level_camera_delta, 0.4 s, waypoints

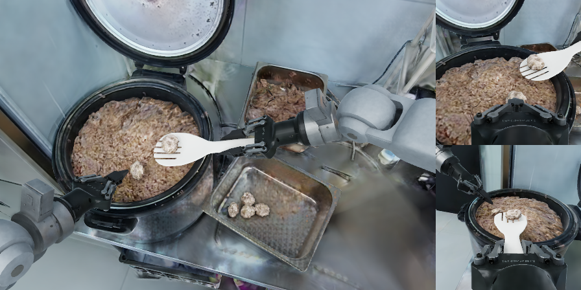R 14 609 363, -86 50 8, 8 -2 100, 33. L -207 646 317, 41 54 73, 87 0 -49, 0. Camera 951, 0 86 51, 100 0 0

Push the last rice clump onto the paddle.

R479485482498501482467 L479509522500484500500
